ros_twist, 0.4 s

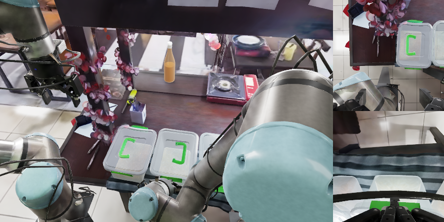R 157 -30 122, 63 -16 -76, 12 99 -10, 0. L 186 303 465, -1 -1 -100, 0 -100 1, 87. Camera -252 -71 899, 72 10 -69, 13 -99 0

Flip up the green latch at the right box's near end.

right_twist: {linear: {x: -0.081, y: -0.020, z: -0.023}, angular: {x: -0.07, y: -0.01, z: -0.06}}
right_gripper: {position: 0.000}
left_twist: {linear: {x: 0.000, y: 0.000, z: 0.000}, angular: {x: 0.00, y: 0.00, z: 0.00}}
left_gripper: {position: 0.087}
